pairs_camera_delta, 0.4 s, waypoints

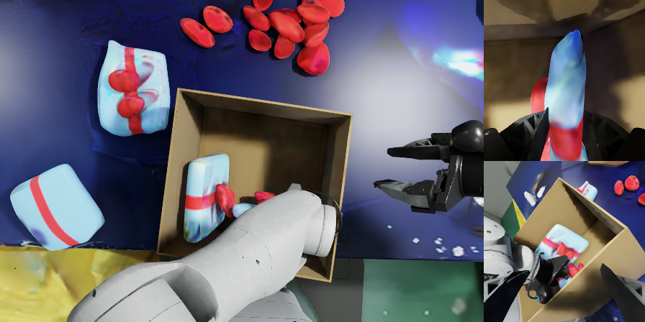R 224 10 686, -77 -3 63, 51 -61 61, 81. L 89 125 923, 1 11 99, -20 97 -11, 28. Camera 1098, -6 2 -100

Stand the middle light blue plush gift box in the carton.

R: grip=+1 | L: position x=+1 y=+3 z=+4 rotation rx=-0.8 ry=+0.3 rz=-0.1 grip=-7
